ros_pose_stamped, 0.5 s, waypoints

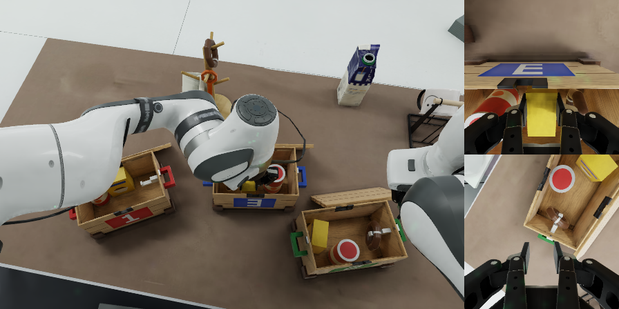R 379 -314 247, -9 -14 -99, 73 66 -16, 34. L 457 20 93, 0 0 -100, -16 99 0, 37. Camera 147 0 880, 44 9 -89, 19 -98 -1
right_pose: {position: {x: 0.3794, y: -0.3141, z: 0.2473}, orientation: {x: -0.405, y: -0.910, z: 0.084, w: 0.014}}
right_gripper: {position: 0.0340}
left_pose: {position: {x: 0.4574, y: 0.0199, z: 0.0926}, orientation: {x: 0.082, y: -0.997, z: -0.001, w: 0.002}}
left_gripper: {position: 0.0371}

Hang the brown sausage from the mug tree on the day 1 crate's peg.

right_pose: {position: {x: 0.3796, y: -0.3141, z: 0.2474}, orientation: {x: -0.405, y: -0.910, z: 0.084, w: 0.014}}
right_gripper: {position: 0.0343}
left_pose: {position: {x: 0.4570, y: 0.0201, z: 0.1022}, orientation: {x: 0.082, y: -0.997, z: -0.001, w: 0.002}}
left_gripper: {position: 0.0507}
